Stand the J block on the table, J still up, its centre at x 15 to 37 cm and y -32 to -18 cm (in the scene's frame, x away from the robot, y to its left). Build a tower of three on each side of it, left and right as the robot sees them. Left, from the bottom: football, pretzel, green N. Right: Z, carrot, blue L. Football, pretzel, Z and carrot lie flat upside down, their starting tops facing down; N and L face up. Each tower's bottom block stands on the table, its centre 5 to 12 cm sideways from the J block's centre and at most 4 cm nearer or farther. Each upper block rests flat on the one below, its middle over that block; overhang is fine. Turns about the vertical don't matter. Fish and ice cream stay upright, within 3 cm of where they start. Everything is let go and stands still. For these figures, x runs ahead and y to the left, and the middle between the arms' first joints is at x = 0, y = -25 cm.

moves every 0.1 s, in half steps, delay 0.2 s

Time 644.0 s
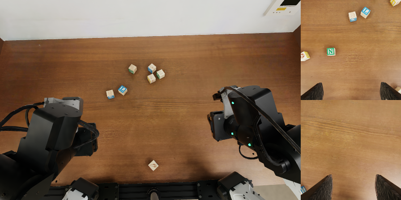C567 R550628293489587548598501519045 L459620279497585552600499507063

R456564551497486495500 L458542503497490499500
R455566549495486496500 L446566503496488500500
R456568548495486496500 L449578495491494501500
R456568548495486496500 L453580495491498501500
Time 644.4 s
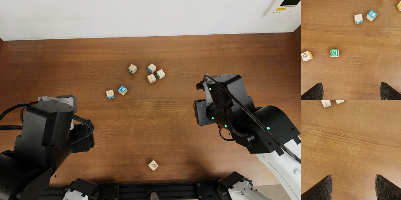C567 R542637305487586549597501524045 L453624281492585553598499518063

R455570547496484493500 L455580498490500499500
R455572547496484493500 L457582497490500499500
R454572545497484495500 L458582499492500498500
R456574544495486496500 L458584499491500496500
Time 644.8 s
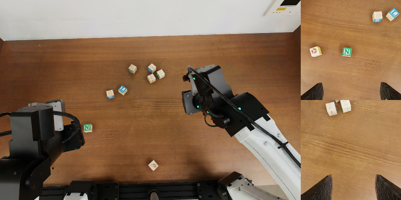C567 R534644316484585550596501529045 L442634281486586550596500528063

R456576544494486494500 L460584498491500496500
R456574544494484494500 L461584500491500496500
R454568548498484497500 L461584500493498495500
R451558551501484497500 L461586500493496495500
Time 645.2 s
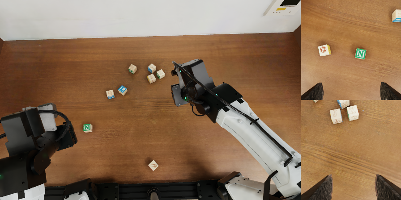C567 R527654325482585549594501533045 L432645282482586547594500535063

R449550555503484498500 L462590499492496493500
R447548556504484500500 L464592498492496493500
R446550554504484500500 L464592498492494493500
R448554553503484501500 L466592497492494493500
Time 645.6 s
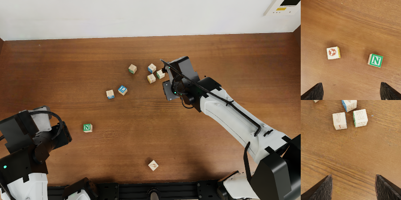C567 R521662334480585548593500537045 L424654284479587545591501541063

R452552549502486499500 L469586495491494492500
R462538534502488499500 L485570490492496491500
R468534528502488499500 L493564492493498492500
R470530524504490500500 L497558495496498493500
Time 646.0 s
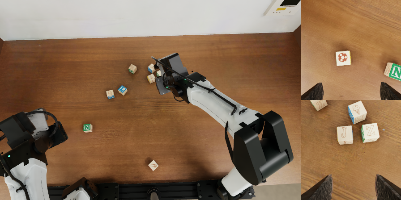C567 R515670343477584548591500542045 L415666285476588541588501548063

R470532524503490501500 L499560494494498494500
R477534516502490499500 L501556490494498494500
R477528513502490499500 L503548489494498494500
R479524512502492499500 L502544487494496494500
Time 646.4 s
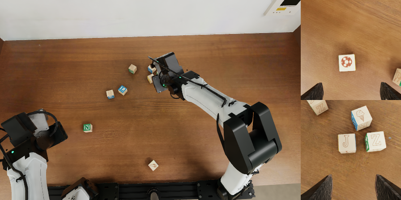C567 R512675347476584549590500544045 L413672286476589540587501550063

R479522512502492499500 L502542487494496494500
R481522511502492499500 L501540486494496494500
R481522511502492499500 L503540485496496493500
R483520510500494500500 L504540486497496495500
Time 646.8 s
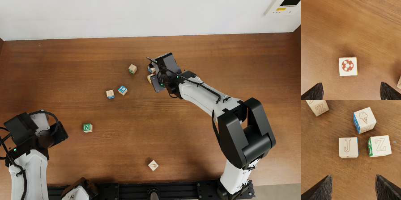C567 R510678349475583549589500545045 L411675287476589539586501551063

R483516507500494500500 L508536486497498495500
R486512504 L511530482494498494500
R488510503 L512526484494498494500
R489510502 L510524485495498496500
